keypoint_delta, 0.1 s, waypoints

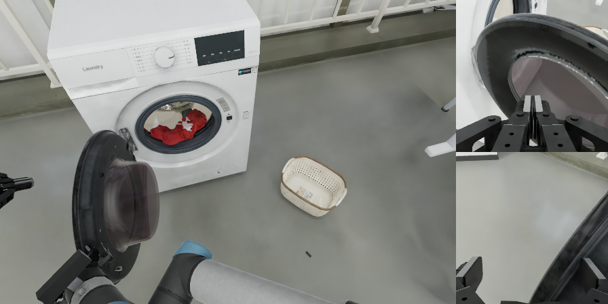R -362 654 135, -68 57 46, 57 0 82, 85. L -496 566 304, 61 57 55, 67 0 -75, 1. Camera 1273, 0 82 58, 100 0 0

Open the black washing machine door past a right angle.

R512498503498499496503500503 L500499500496501504502501497
